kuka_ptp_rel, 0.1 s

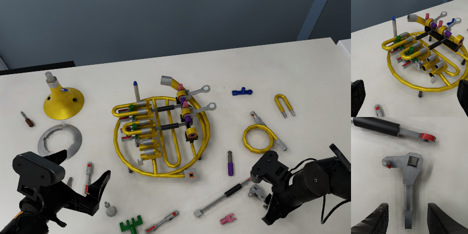R joints 13 76 -20 12 30 -33, 167 -234 45, 12 10 -99, 58 -82 -1, 40. L joints -4 47 -20 -81 21 91, 260 180 198, 74 -52 -42, -58 -82 0, 100. Camera -5 37 736, 54 -9 -83, -17 -99 0

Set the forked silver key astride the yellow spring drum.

R: PTP_REL {A1 0.03, A2 0.71, A3 0.46, A4 0.63, A5 -1.33, A6 -0.90}
R: GRIP(40.4)
